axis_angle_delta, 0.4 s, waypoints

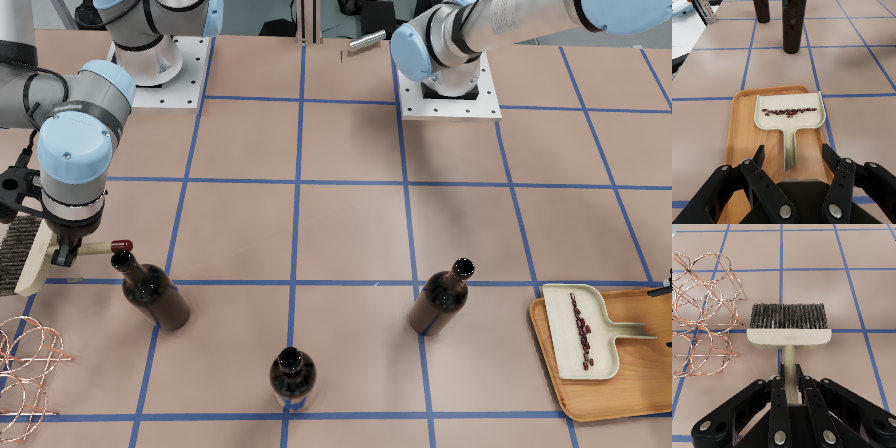R 533 -381 104, 2 -45 -89, -100 0 -2, 20. L 651 636 89, -1 -55 -84, -100 1 0, 87. Camera 872 47 801, -49 4 -87, 1 100 4

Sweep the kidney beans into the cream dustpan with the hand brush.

right position: 0.8 -3.3 -1.1; rotation: 1.00 0.05 -0.01 1.7; gripper: 0.0
left position: 0.0 0.0 1.4; rotation: -0.94 -0.33 0.06 0.6; gripper: 8.8
